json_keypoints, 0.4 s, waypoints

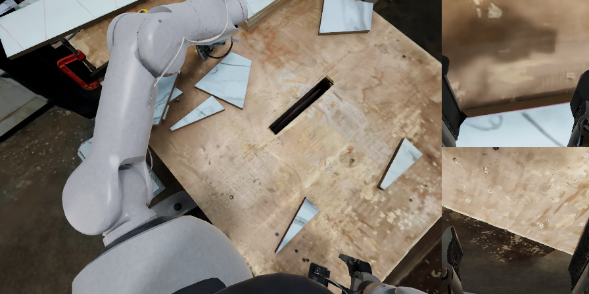R 317 -237 151, 6 -8 -100, 79 61 -1, 95. L 469 610 50, -1 37 -93, 100 1 -1, 91. Camera 167 119 755, 14 19 -97, 82 -58 0
{"right": {"points": [309.9, -227.3, 270.5, 271.1, -272.2, 151.4, 362.2, -202.1, 150.8]}, "left": {"points": [470.1, 565.6, 161.5, 524.4, 611.0, 49.7, 413.0, 609.9, 50.7]}}

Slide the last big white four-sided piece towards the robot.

{"right": {"points": [309.5, -227.5, 270.3, 270.8, -272.4, 151.1, 361.9, -202.3, 150.6]}, "left": {"points": [470.7, 560.9, 129.5, 525.3, 606.1, 17.5, 412.6, 605.3, 18.9]}}
